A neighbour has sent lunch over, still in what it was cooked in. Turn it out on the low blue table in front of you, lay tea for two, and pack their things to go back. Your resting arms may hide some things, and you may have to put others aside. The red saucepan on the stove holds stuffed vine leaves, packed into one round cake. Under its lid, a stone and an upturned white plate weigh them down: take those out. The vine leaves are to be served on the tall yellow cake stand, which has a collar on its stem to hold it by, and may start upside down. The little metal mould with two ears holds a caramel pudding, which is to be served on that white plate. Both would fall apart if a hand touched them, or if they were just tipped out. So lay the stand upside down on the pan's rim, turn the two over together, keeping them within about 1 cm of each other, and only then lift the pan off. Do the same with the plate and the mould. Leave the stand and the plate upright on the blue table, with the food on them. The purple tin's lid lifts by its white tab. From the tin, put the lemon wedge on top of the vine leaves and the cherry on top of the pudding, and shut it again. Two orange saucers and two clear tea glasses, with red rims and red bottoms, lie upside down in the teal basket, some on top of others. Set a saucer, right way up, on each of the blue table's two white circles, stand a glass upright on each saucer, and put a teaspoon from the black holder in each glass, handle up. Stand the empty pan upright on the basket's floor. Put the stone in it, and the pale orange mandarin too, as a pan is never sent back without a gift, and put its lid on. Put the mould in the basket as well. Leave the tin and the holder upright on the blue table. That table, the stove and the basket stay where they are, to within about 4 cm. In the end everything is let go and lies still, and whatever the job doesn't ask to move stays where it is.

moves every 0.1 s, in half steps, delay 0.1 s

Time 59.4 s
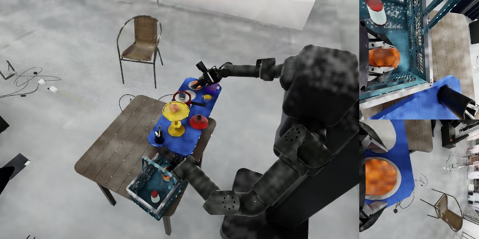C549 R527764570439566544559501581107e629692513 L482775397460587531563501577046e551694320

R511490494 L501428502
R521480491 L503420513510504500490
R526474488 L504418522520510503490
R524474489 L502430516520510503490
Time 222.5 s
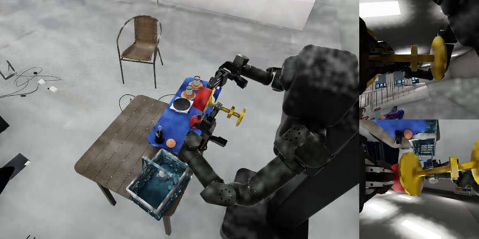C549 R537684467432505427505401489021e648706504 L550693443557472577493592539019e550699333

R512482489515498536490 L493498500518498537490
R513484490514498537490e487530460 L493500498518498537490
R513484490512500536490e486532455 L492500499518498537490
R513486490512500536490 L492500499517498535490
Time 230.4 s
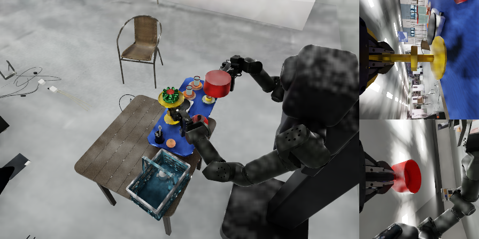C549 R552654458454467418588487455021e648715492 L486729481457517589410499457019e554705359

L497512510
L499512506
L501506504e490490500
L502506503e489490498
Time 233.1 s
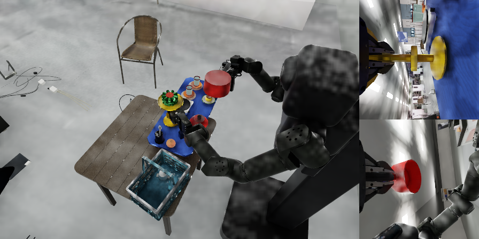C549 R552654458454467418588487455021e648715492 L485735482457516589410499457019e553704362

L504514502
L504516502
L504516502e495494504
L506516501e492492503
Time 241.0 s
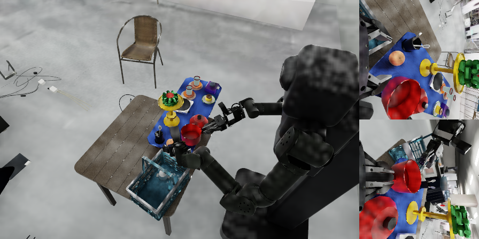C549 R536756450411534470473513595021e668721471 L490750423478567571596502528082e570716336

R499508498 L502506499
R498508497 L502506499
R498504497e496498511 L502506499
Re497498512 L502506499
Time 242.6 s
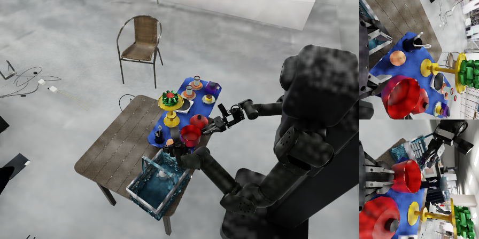C549 R535757450410532470472513595021e667721472 L490750423478567571596502528082e570716336

R503514500
R500500500500500500490
hold
hold
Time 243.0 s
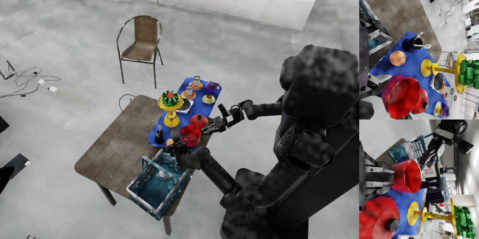C549 R535758450410532470472513595021e667721472 L490750423478567571596502528082e570716336

hold
hold
R500502500500500500530 L499504506500500500489
R500502500500500500530 L497508510500500500489
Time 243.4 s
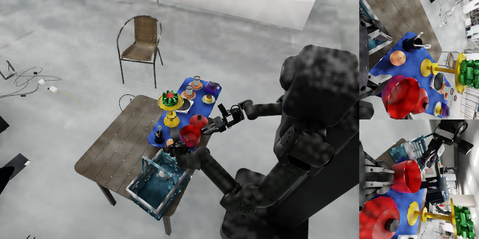C549 R535758450410532470472513595023e667721472 L490751422478567571596502528080e570716337

R500502500500500500526 L494516522502500499492
R500500500500500500509 L490520530
R504496502 L491520532
R510492503 L493518530
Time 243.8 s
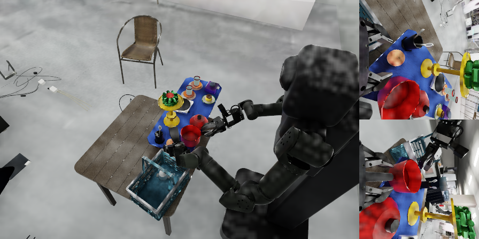C549 R535757450410532470472513595050e668720472 L489755427478567571596501528072e570716340

R520482507 L492514526
R530474510e530486523 L494512522e486494508
R539464518e539480528 L493510518e485492504
R544462524 L493510513
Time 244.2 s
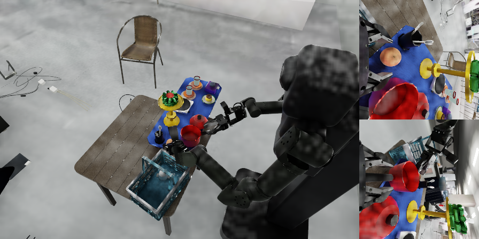C549 R540752452410532469472513595050e672718475 L488759431478567571596501528072e568715343

R541468537502504499527 L493508513
R535476546500506497527 L495506516
R527488558500516493519 L495506516
R520496565502526489505 L495506516
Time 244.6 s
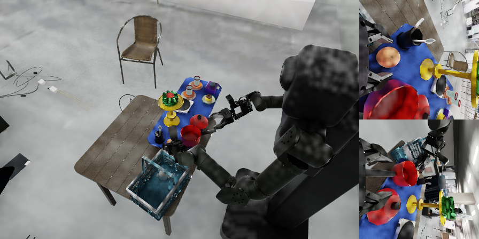C549 R547747461409534475478513597076e679715477 L487761433479567571596501528072e566715344

R517498568500526490500 L495504514e486492501
R515498569500524493500 L496502511e485492497
R514500575501524492500 L494500502498500501460
R513500570500524490500 L496496501498500501460
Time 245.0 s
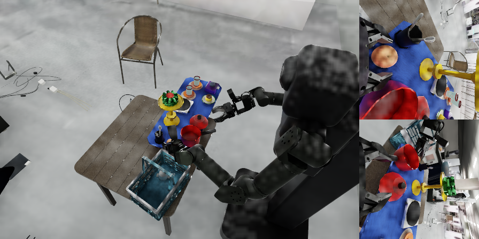C549 R550747475409541491497514599076e682714476 L487763435478567571596501528061e565714345

R512498572500524493500 L498496501500500500460
R513498573500522493500 L498496501501500502460
R516498573500522490500 L498496501501500502460
R513496573501522492500 L498496501500500500460
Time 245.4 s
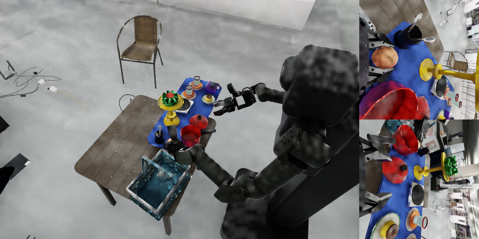C549 R552747488411546504512514598076e683714474 L487763435478567571596501528047e565714344

R512492572501522494500 L498496501500500500460e490494490
R513494573500524493500 L498496501e490492490
R513494573500524493500 L496498498
R511492574501522494500 L497496500
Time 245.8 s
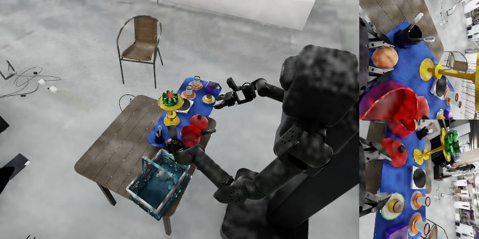C549 R556747502416551518528513595076e680716473 L487763435478567571596501528047e564713343

R511494574501522492500 L497496500
R513496573501522492500 L497496500
R510494573500522493500 L498496501
R513496573500524493500 L498496501
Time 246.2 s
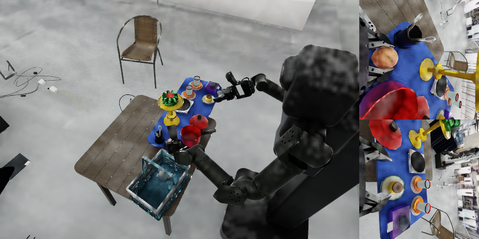C549 R559746516423556531543510590076e675718474 L487763435478567571596501528047e564713343

R511494574501524494500e472504519 L498496501
R510496573500522493500e471502525 L498496501
R511498574501522492500 L498496501
R508496570501522494500 Le491494492
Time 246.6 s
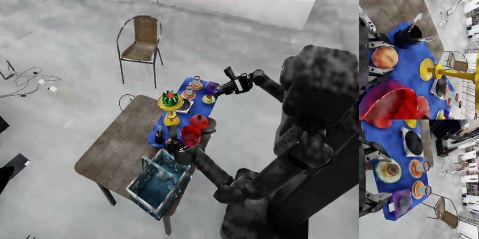C549 R562746531433561543558507581076e669719476 L487762435478567571596501528047e564713343

R507498555499518496500 Le491494492
R506498548499516496500
R504498542499512496500
R504498535499510496500e484494522
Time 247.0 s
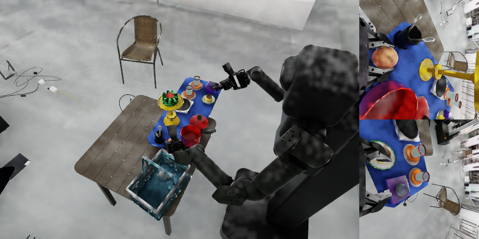C549 R564746542441563550568504573076e663720478 L487762435478567571596501528047e563712342

R503498530500510497500e491494522
R503498528500508497500
R501500522500506497500
R501498522500506497500
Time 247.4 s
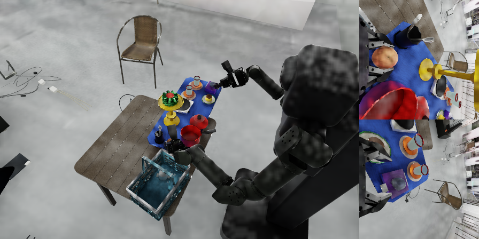C549 R564746547446565554572503569076e660719481 L487762435478567571596501528047e563712342

R504498515
R503498513502504499500
R503500513
R501500514500504500500
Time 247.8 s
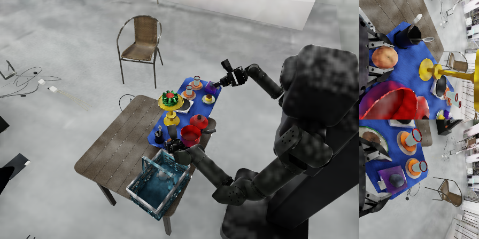C549 R565746550448566555574502567076e659719482 L487762435478567571596501528047e563712342

R502498516500504497500
R503498518500506497500e498494514
R500498510e504494512
R501500504
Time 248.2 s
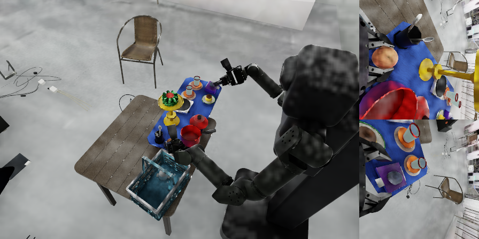C549 R565746553451566557577501564076e658718484 L487762435478567571596501528047e563712342

hold
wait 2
R498504504 L499494498
R495508506 L500488497
R488512514 L502470489
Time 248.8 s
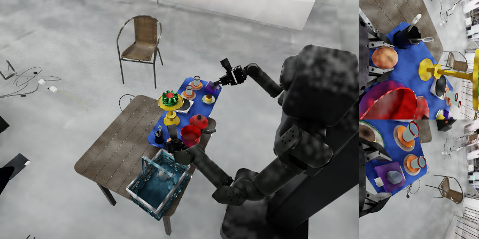C549 R565746553451566557576501564076e658718484 L487761435478567571596501528047e563712342

R483516521 L502458483
R481518522 L497452470
R483518518 L498454461
R485514514 L496464455
